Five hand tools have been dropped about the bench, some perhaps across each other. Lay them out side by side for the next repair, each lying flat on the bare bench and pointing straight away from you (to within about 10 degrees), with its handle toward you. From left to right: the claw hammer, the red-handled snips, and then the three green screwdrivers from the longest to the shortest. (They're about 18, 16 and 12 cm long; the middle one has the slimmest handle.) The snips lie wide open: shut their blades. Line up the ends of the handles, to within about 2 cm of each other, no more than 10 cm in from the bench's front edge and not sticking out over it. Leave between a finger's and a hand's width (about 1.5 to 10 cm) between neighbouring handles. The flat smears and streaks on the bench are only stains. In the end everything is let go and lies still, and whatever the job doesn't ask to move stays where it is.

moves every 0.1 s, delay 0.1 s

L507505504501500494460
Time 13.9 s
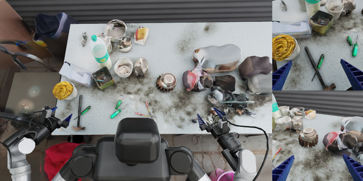C571 R593730302466527590593498536104e586683185 L385732303532557575592501461104e384693189

L514510507503500487460
L528520514495507476460
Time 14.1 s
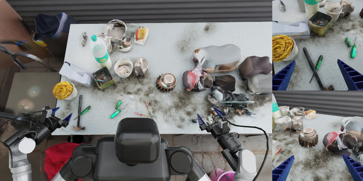C571 R593730302466527590593498536104e586683185 L388733304536554576592495460080e383694190

L539528519486514468468
L541531519474513467481e456503569
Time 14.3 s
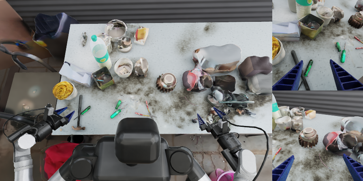C571 R593730302466527590593498536104e586683185 L395737307552550569585475455052e378697197

L539531518465509468493e461494580
L537527518461501473500
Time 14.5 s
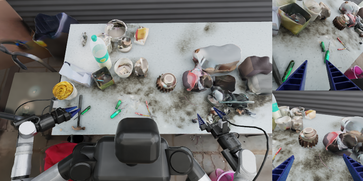C571 R593730302466527590593498536104e586683185 L404744310570548553571445457039e369697212

L534528516457494478500
L535528514456486486500
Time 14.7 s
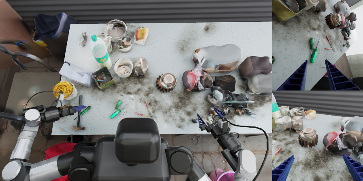C571 R593730302466527590593498536104e586683185 L412749314579548539558422479039e365693228

L534529514454481494500
L534524509461482501500
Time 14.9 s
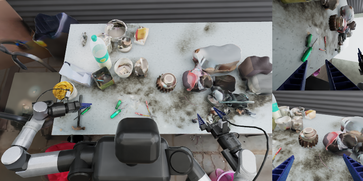C571 R593730302466527590593498536104e586683185 L419755317578554531552416515039e364688239

L527519508469485506500
L518509504483493504500
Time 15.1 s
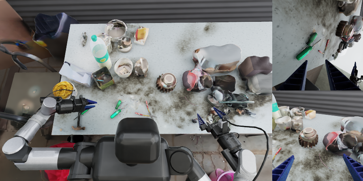C571 R593730302466527590593498536104e586683185 L426761319571566523550429550039e364685248

L517508506485492505500
L518513505479489507500
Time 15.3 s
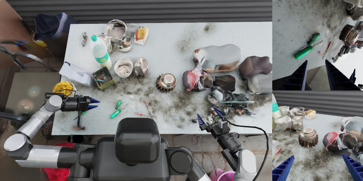C571 R593730302466527590593498536104e586683185 L428763320569570521549434557039e365686251

L517506505486493505500
L518508506485490507500
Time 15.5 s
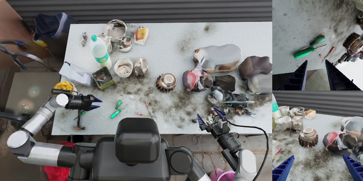C571 R593730302466527590593498536104e586683185 L432765321564576516547446569039e365688255

L519514505479485509500
L517508503485491506500
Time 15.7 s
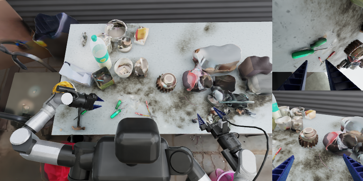C571 R593730302466527590593498536104e586683185 L435768322557581512542458581039e366691259

L516508504486487507500
L510508504489487506500
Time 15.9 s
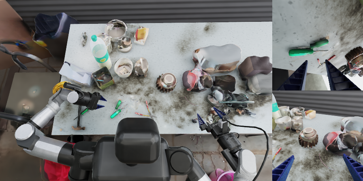C571 R593730302466527590593498536104e586683185 L438770323552585507536470588039e368694264

L518510503486484507500
L518515504482473510500
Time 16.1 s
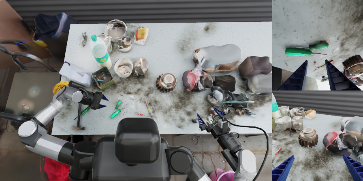C571 R593730302466527590593498536104e586683185 L441771324548588505527480594039e370696268

L516508503489481506500
L515509502489478506500
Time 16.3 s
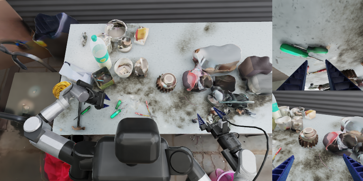C571 R593730302466527590593498536104e586683185 L444774324541591503510493599039e373698273

L515513503487468509500
L513508500492480505500
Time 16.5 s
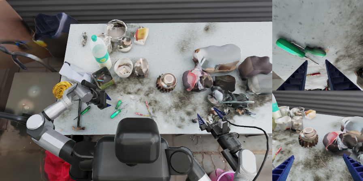C571 R593730302466527590593498536104e586683185 L447776325536593502489502599039e375699276

L512508500493477506500
L511511502492466510500
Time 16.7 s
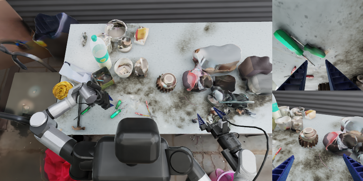C571 R593730302466527590593498536104e586683185 L449778326531595502472507596039e378701279

L513507499495478507500
L512507500495475507500e517514515
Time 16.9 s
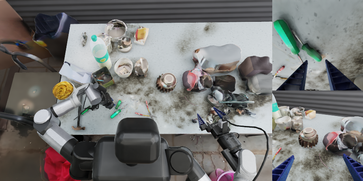C571 R593730302466527590593498536104e586683185 L452780326525597504451509587039e381702283

L511510502493462513500
L516509500493460515500
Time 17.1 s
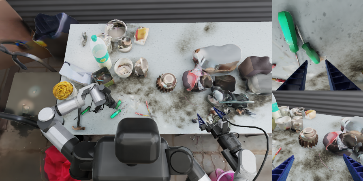C571 R593730302466527590593498536104e586683185 L453782326516599504432509572039e385705287

L510507502495470512500
L506505501496482508500
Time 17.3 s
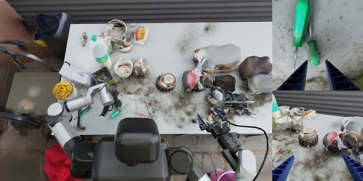C571 R593730302466527590593498536104e586683185 L457784326506600502414504550039e393708292

L501503501498491504500e513508506
Le504506500
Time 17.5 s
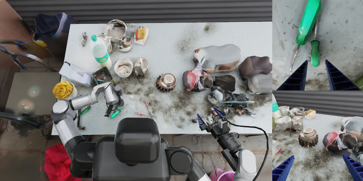C571 R593730302466527590593498536104e586683185 L457785326501600500409501541039e397709295

hold
hold
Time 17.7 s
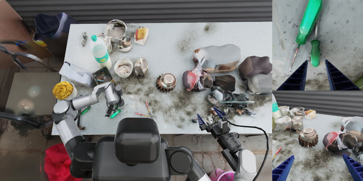C571 R593730302466527590593498536104e586683185 L457785326500600500408500540039e398710295

hold
L501506501500502500500
L501511501500503501500
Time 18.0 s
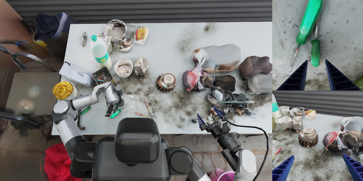C571 R593730302466527590593498536104e586683185 L458785326500600500408500540039e398711295

L501515499
L501515499
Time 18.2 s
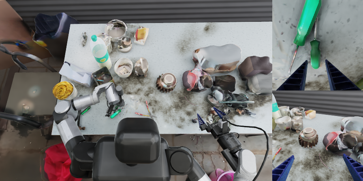C571 R593730302466527590593498536104e586683185 L458788326499600500409499542039e399712295

L500512499
L500509500
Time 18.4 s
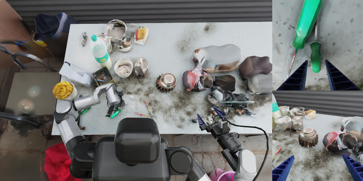C571 R593730302466527590593498536104e586683185 L458790326499600500409499542039e399713295

L501504500500500499462
L500501500500500499462
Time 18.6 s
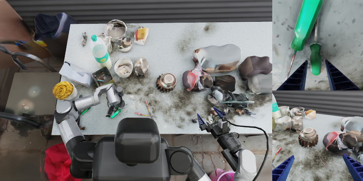C571 R593730302466527590593498536104e586683185 L458792326499600500409499542032e399714295

L500500500500500500476
L500500500500500500479
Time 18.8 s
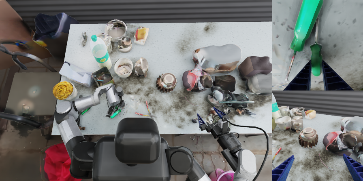C571 R593730302466527590593498536104e586683185 L458792326500600500409500542022e399714294

L501500500500500500479
L500500500500500500479
L500493500
L500485500
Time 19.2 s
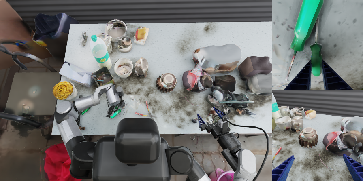C571 R593730302466527590593498536104e586683185 L458792326500600500409500542022e399714295

L501478501
L501476501e498494501
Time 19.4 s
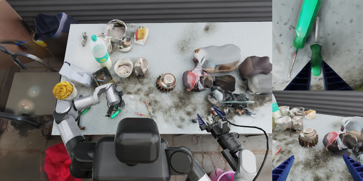C571 R593730302466527590593498536104e586683185 L458788326500600500409500542022e399712295

L500482501e499496501
L501488500
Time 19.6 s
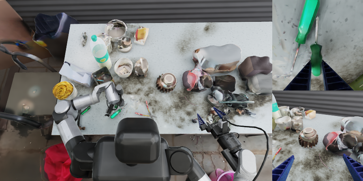C571 R593730302466527590593498536104e586683185 L458784326500600500409500542022e399711295

L500494500
L500498501
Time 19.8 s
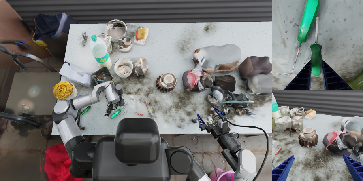C571 R593730302466527590593498536104e586683185 L458782326500600500409500542022e398710295

hold
hold
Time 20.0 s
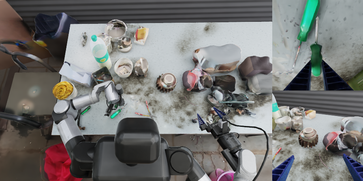C571 R593730302466527590593498536104e586683185 L458782326500600500409500542022e398710296

L502498496500508500490
L505497493500515500490
L511498485500531500490
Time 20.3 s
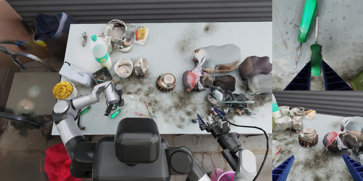C571 R593730302466527590593498536104e586683185 L459781325500600500413500549022e398710296

L515498479500545500490
L517499475500550500490
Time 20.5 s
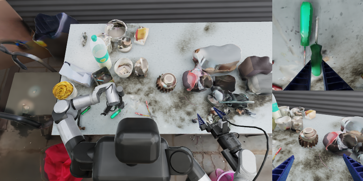C571 R593730302466527590593498536104e586683185 L461781322500600500430500571022e399709296

L518499475500551500490
L519500474499552500490
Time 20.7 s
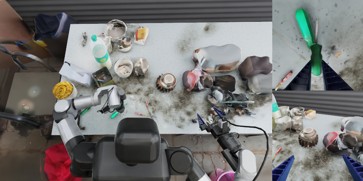C571 R593730302466527590593498536104e586683185 L464781317499600500462499593022e400708297

L519500475500552500490
L518501475500551500490
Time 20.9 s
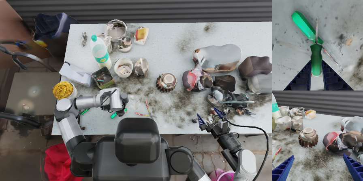C571 R593730302466527590593498536104e586683185 L468781312499600500501500600022e402708298

L518502474500552500490
L518503475500552500490
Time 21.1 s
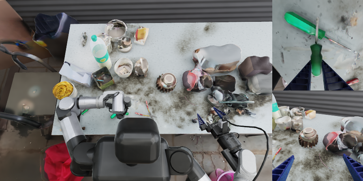C571 R593730302466527590593498536104e586683185 L471781307499600501539500592022e405708300

L518503475499552500490
L518505475499552500490e521506506
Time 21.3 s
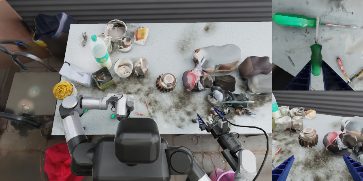C571 R593730302466527590593498536104e586683185 L475782301500600501572500569022e409708301

L518507475500551500490e523507506
L514516479500541500490
